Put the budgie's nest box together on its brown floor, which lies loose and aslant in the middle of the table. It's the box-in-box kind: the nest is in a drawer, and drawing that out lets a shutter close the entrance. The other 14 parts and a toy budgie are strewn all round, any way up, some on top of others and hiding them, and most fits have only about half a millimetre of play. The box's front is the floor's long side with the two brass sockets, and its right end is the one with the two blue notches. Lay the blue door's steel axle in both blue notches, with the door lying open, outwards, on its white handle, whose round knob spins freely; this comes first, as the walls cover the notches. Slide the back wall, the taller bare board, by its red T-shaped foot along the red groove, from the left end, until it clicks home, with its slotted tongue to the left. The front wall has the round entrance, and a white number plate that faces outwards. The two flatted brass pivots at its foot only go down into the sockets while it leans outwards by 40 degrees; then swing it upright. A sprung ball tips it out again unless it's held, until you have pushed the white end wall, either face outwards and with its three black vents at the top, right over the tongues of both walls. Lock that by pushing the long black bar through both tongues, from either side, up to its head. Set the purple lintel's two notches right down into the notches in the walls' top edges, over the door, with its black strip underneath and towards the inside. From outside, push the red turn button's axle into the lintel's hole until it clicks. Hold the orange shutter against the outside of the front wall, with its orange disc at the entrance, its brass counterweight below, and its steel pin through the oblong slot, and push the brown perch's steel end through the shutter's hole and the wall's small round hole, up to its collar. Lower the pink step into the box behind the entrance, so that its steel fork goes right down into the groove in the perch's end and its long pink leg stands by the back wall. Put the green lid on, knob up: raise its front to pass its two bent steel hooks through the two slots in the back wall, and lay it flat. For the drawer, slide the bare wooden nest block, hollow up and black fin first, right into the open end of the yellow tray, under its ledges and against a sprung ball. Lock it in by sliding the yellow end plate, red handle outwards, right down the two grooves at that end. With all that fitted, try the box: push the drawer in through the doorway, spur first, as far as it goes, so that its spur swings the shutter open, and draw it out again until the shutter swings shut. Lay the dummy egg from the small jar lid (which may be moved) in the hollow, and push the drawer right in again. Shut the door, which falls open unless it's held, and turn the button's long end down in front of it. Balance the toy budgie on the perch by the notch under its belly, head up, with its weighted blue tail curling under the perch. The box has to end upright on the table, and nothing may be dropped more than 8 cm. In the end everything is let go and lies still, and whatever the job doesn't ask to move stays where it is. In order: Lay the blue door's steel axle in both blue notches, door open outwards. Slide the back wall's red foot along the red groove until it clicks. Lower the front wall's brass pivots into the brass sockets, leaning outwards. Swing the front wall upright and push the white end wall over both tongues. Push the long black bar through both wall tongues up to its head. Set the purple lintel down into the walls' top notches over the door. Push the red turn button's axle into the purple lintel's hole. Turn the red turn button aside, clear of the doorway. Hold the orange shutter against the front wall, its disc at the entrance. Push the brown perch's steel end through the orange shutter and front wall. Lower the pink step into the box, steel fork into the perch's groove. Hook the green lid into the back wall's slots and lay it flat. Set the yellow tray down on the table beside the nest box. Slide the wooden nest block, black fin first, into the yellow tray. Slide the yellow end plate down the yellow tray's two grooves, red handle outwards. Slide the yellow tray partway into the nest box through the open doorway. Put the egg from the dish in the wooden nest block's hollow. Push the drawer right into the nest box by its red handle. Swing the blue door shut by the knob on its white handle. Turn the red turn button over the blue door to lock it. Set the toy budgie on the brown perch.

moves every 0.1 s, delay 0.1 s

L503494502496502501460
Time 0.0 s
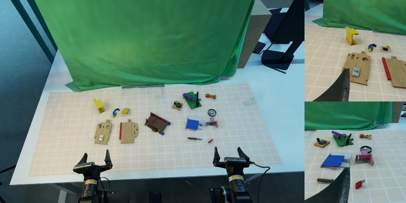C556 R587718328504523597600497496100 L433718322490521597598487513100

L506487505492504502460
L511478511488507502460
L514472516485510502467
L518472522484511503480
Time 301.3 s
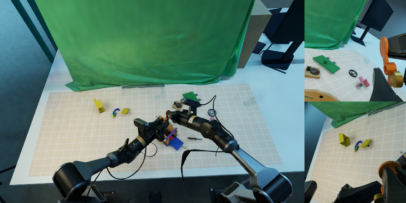C556 R518690359439552559575562523006 L514695352571502570562450439031

L507500505
L507500505
L505500505
L503500503
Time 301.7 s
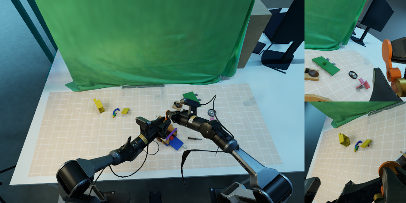C556 R518690359439552559575562523006 L516695354571501570562450439031

hold
hold
hold
hold
L500501500500500501469
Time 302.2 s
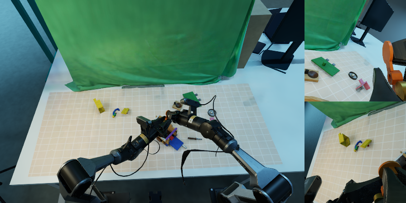C556 R518690359439552559575562523006 L516695355571501570561450439031

L500501500500500501469
L500501500500500501483
L500501500500500500489
L500501500500500500489
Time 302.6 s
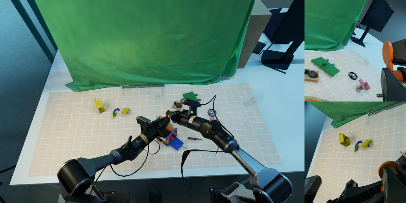C556 R518690359439552559575562523006 L516695355571501571561450439011

L500501500500500501489
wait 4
R500500500500500500514
R500500500500500500513
R500500500500500500509
L500498500
L500497500
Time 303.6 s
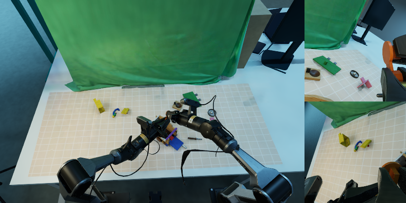C556 R518690359439552559575562523018 L516696355571503570563451439011

L500497500
L500497500
L500498500
L500498500
L500498500
L500498500
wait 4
R507495495500500500509
R513491489500500500509
R519488485501500499500
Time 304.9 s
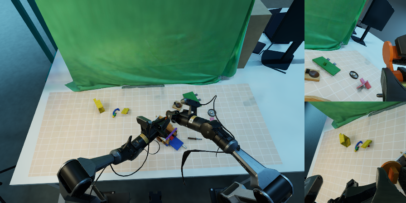C556 R518689359438552559575562523022 L516695355571502571562451439011

R524488485502500497500
R528490494507501493500
R530492502511501489500
R531494508515502485500
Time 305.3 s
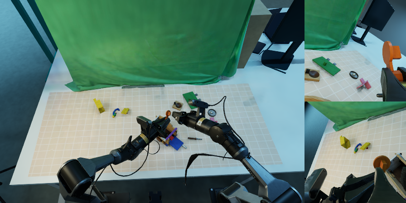C556 R526683355440549563576559527026 L516695355571502571562451439011

R531494511517502483500
R531492513518502482500 L499500497503501503490
R530490515519503482500 L498501495506501506490
R528489514519502482500 L497501492511501510490
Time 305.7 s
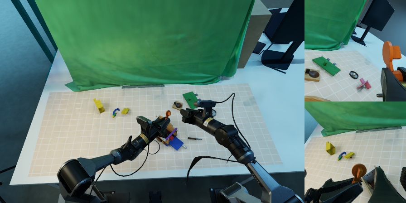C556 R535681358449546573585539535026 L516695355571502570562452439011

R527489513519502482500 L495502489515502513490
R526489512518502481500 L494503486518502515490
R525488511518502481500 L494503484519503515490
R523488510518501480500 L494503483520503516490
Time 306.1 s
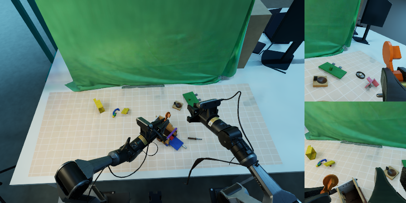C556 R543677362458538582591514540026 L515695353572501570567470432011

R521487509518501480500 L495503482520504516490
R519487507517501480500 L495503482521503516490
R518486506517501480500 L495503482521503516490
R517486505517500480500 L495503482521503515490
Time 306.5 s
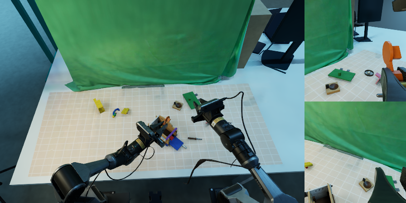C556 R549674365464530588591490540026 L513694349574499568567493426011

R515486504517500480500 L494503482521504515490
R513487503516499480500 L494504482521504515490
R511487503516499479500 L494505482521503515490
R510487502516499479500 L494505483521503515490
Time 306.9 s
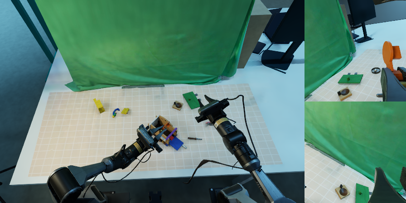C556 R554669366469518593584460536026 L512694343577496564562524426011

R508487501515499479500 L493505483521502515490
R506488499515499479500 L493505483521502514490
R505488498515498479500 L493505482521503514490
R503489498515498479500 L494505481521503514490
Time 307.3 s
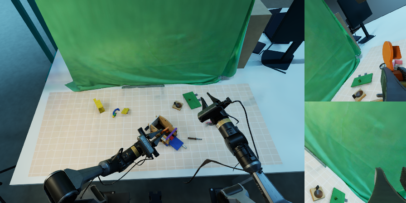C556 R556666366469509595571436529026 L510695338579495561555550433011

R501490497514498479500 L494505481521503514490
R499491496514497479500 L494506483520503512490
R498492496514497479500 L494506485518503511490
R497494495513497479500 L495506487515502510490
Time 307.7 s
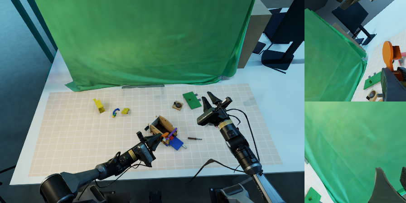C556 R556662365467500594553417518026 L509695333582493557544571445011

R495495495513497479500 L495505489512501508490
R494496494513496479500 L496505493507501505490
R493497493513496479500 L497505496503500503490
R491499492513495479500 L498504497
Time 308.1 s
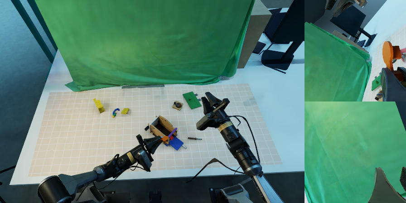C556 R554661363461493592531405506026 L508696330584493555537581454011

R490500492512495479500 L498504498
R489502491512495479500 L498504498
R488503490512494479500 L498504498
R488506490512494480500 L498504499
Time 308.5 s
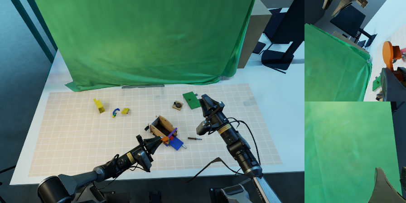C556 R551660360453489588508401492026 L508696330584493554536581455011

R487507490511493480500 L499503500
R486509489511493480500 L500502500
R486510488511493480500
R485512487511492480500
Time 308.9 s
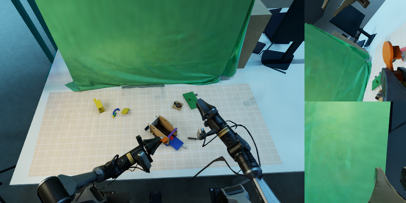C556 R546662356443489582486404477026 L507696330584493554536581455011

R485514487511492480500
R484516486511491480500
R484517485511490480500
R485519485510490481500
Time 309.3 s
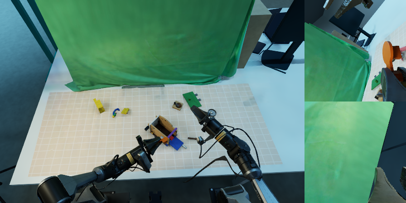C556 R541666351433492573469413461026 L507696330584494555536581454011

R485520484510489481500
R485523483510489481500
R485524482510488481500
R485526481509487482500
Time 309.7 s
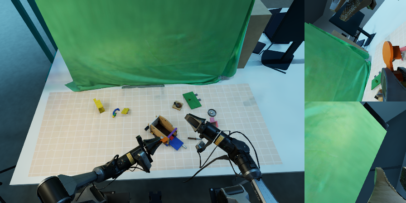C556 R536671345423497564459426447026 L507697330584494555536581454011

R485527480509487483500
R485529479508486483500
R485530479508485484500
R485530478508484485500
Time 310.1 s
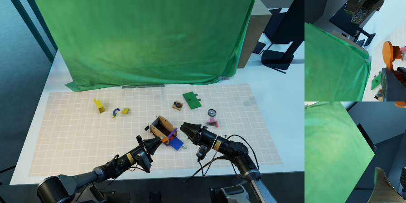C556 R531679338415505552455443431026 L507697330584494555536581454011

R487528479507485487500
R490523484504488490500
R491520488502490492500
R492517491501491494500
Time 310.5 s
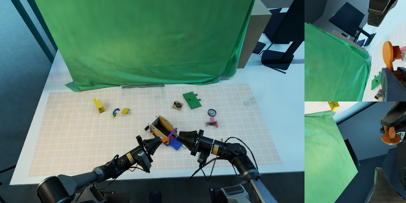C556 R527686329408514536461459417026 L507697330584494555536581454011

R492516492501492495500
R494514494501493496500
R496510497499496498500
R496509498499497499500
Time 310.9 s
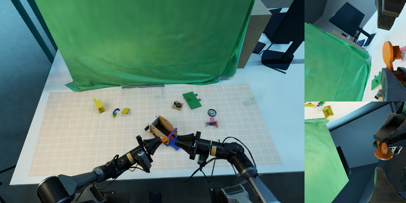C556 R525690326406518529467465413026 L507697330584494555536581454011

R494509499498497499500
R493509499498496499500
R493509500498497500500
R494507500498497500500
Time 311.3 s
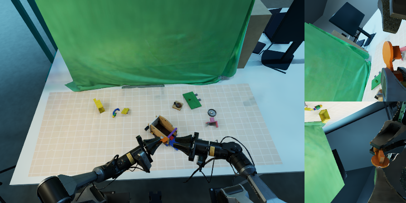C556 R523692325405520525469466411026 L507697330584494555536581454011

R496505501
R498504502
R499502503
R499502503
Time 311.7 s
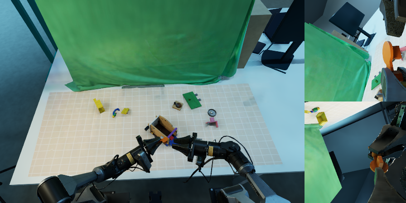C556 R522693324405521522472466410026 L507697330584494555536581454011

R499502503
R499502503
R499501503
R500501502
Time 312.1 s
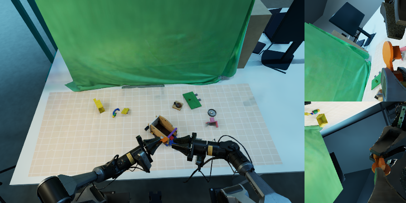C556 R522694325405521522472464411026 L507697330584494555536581454011

hold
hold
hold
R493502504
R487502506500499501500
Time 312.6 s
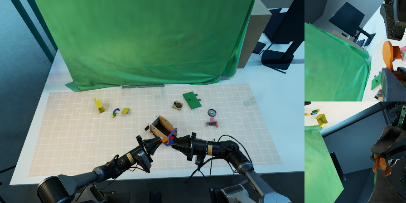C556 R521694325404520521472463411026 L507697330584494555536581454011

R487502508
R488500509
R490499508
R491499506
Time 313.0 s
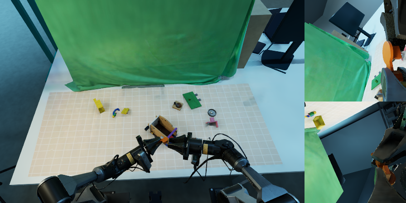C556 R517696326404520519474461411026 L507697330584494555536581454011

R491499506
R494499505
R494499505
R494499505
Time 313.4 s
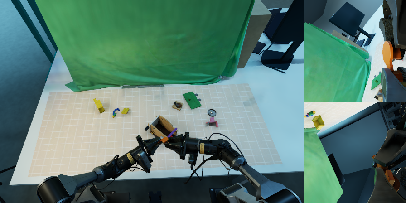C556 R514697327404520520474462411026 L507697330584494555536581454011

R493498505
R495498505
R498498504
R499497504
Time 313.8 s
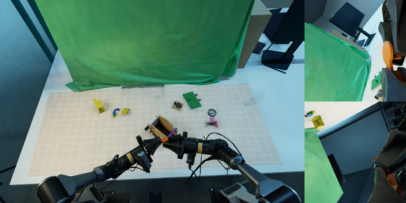C556 R513697327404520520474462411026 L507697330584494555536581454011

R500497503
R500497503
R500497503
R500498502
hold
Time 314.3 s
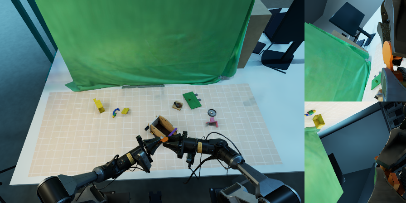C556 R512696328404520520473462411026 L507697330584494555536581454011

hold
hold
R500499500500500500474
R500500500500500500474
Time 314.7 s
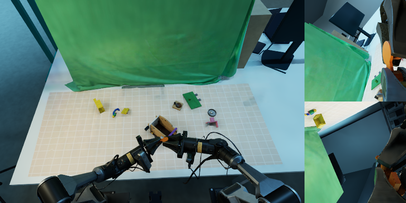C556 R512696328404520521473463411026 L507697330584494555536581454011

R500500500500500500488
R500500500500500500495
R501500500500500500496
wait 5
L500500500500501500514
L500500500500501500513
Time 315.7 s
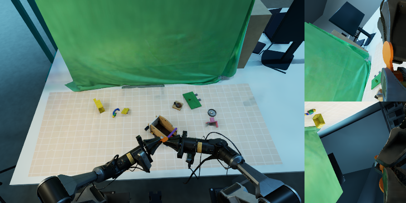C556 R512696328404520521473463411006 L507697330583494555536581454011

L500500500500500500510
hold
hold
hold
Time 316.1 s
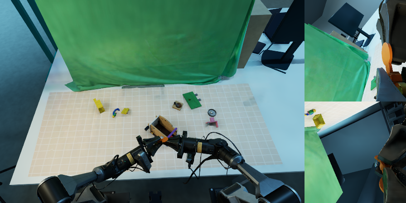C556 R512696328404520520473463411006 L508697329584494554535581454023

hold
hold
hold
hold
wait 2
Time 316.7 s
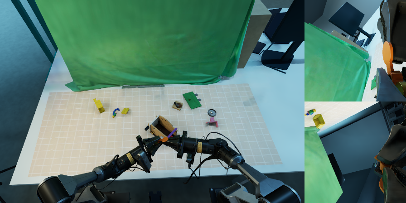C556 R512696328404520520473463411006 L507697330584494555536581454023

L500500500500500500477
L500500500500500500477
L500500500500500500490
L500500500500500500489
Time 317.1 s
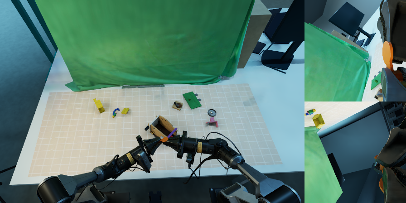C556 R512696328404520520473463411006 L507697330584494555536581454011

L500500500500500500489
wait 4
R500500500500500500514
R500500500500500500513
R500500500500500500510
hold
hold
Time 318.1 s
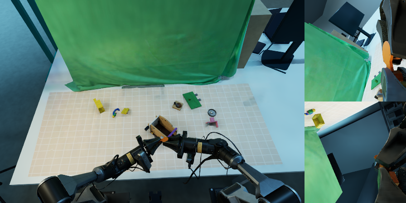C556 R512696328404520520474463411018 L507697330584494555536581454011

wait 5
L499499500501501502490
L499499500502502504490
L499498500502504507490
L500498500503505510490
L499499500503505512490
L499500501503505513490
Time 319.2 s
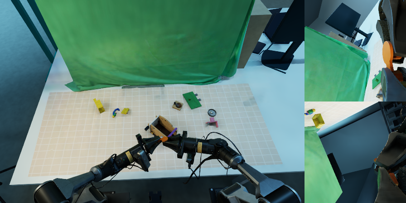C556 R512696328404520520474463411018 L507696330585497552530584455011

L499501501503504512490
L499500501502504510490
L499501501502503508490
L498501501501502506490
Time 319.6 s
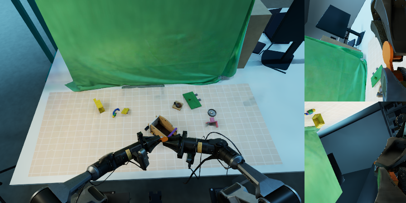C556 R512696328404520520474463411018 L507695330588507547516589457011

L499501500501501504490
hold
hold
hold
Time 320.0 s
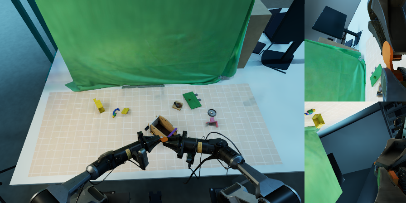C556 R512696328404520520474463411018 L506695330588510546512590458011

hold
R500500500500500500482
R500500500500500500482
R500500500500500500495
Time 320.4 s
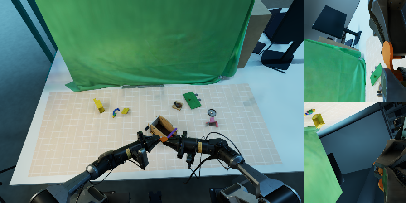C556 R512696328404520520474463411006 L506695331588510547512590458011

R500500501500500500495
R500500501500500500495
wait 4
L500501500500500500514
L500501500500500500513
L500500500500500500510
hold
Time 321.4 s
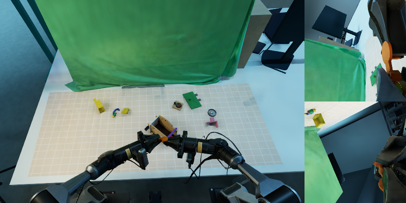C556 R512696328404520521473463411006 L506695331588510547512590458023

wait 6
L500500500500500500509
L500500500500500500509
L500500500500500500505
hold
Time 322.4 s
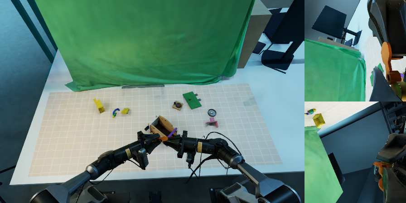C556 R512696328404520521473463411006 L506695331588510546511590458032

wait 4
L496498493
L492495485
L489493478
L489493475499500499500
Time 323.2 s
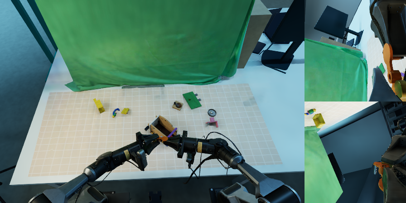C556 R512696328404520520473463411006 L505693329588509547512591459032

R503498508498504501495 L494491494496495501500
R506496516497508501495 L499490513494490503500
R511494525494513503495 L504490531491485505500
R515493533492518504495 L507490540490484505500
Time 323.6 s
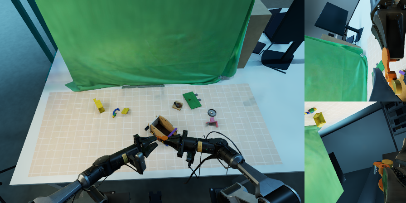C556 R513695330405519522472462412006 L503689327585512552513590459032

R514494528493516503495 L506495533491487504500
R517492531492518504495 L508502534490488505500
R520490535491520506495 L511505537488488506500
R517490527493516505495 L509503527491491504500
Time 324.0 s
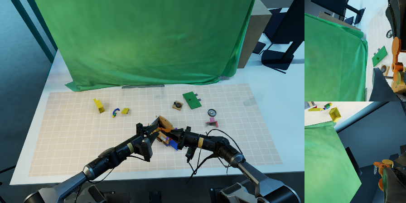C556 R516694339409519536459455421006 L505687339574522563516586452032

R520489528492517506495 L511508526489491505500
R523489530491519507495 L513511528487491506500
R529487534490523509495 L517515532484490507500
R532487535490524510495 L518519530483491508500
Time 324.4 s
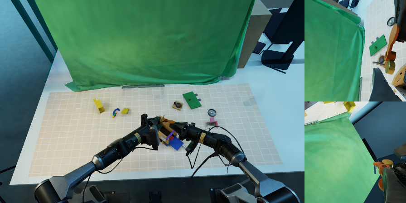C556 R521692348415518550449446434006 L508688349565533568517581444032

R534487534489524511495 L520524525483493508500
R535487532489523512495 L521526522482493508500
R536488529489523513495 L523529518482495508500
R537488527490523513495 L524531515481496508500
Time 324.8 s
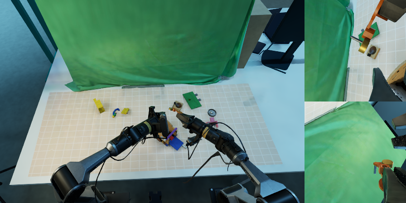C556 R530689358428518567441433454006 L513695359555551566516571431032

R538489524490522513495 L526533510481498507500
R539489522490522514495 L527535507481499507500
R539490520490522515495 L527536504481500507500
R539490518490522515495 L527537501481501506500
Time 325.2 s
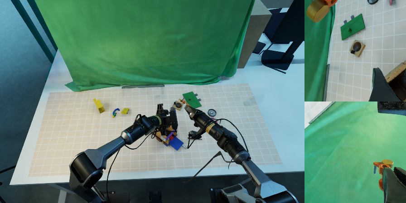C556 R540686367442518580442422475006 L521706364548568555514556418032

R540491516491522516495 L527537497481503505500
R538492513492520515495 L525534495483503505500
R529494508494515511495 L518524495488503503500
R527495506494514511495 L514519496490502502500
